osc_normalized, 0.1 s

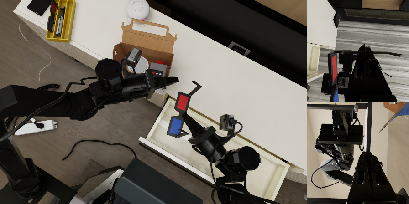R 383 5 241, 33 94 4, -11 8 -99, 5. L 446 75 293, 68 -72 -14, 12 -8 99, 0. Camera 277 43 869, 15 9 -98, 51 -86 0

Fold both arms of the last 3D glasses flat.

[0.000, 0.000, 0.000, 0.000, 0.000, 0.000, 1.00, 0.034, -0.065, -0.008, -0.007, 0.000, 0.002, 1.00]
